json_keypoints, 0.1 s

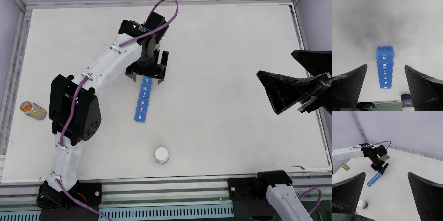R 219 -210 440, 85 52 -3, 51 -84 -17, 88. L 383 55 49, 14 -4 -99, -19 -98 1, 79. Camera 30 1 795, 30 -1 -95, -3 -100 0
{"right": {"points": [116.8, -272.7, 444.0, 191.4, -164.4, 449.1, 246.6, -255.4, 430.8]}, "left": {"points": [365.5, 58.8, 167.9, 373.1, 6.0, 49.6, 392.2, 103.0, 48.9]}}

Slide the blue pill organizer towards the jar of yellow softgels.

{"right": {"points": [116.8, -272.7, 444.0, 191.4, -164.4, 449.2, 246.6, -255.4, 430.8]}, "left": {"points": [367.0, 64.6, 171.6, 376.5, 14.3, 52.5, 393.9, 110.9, 53.5]}}
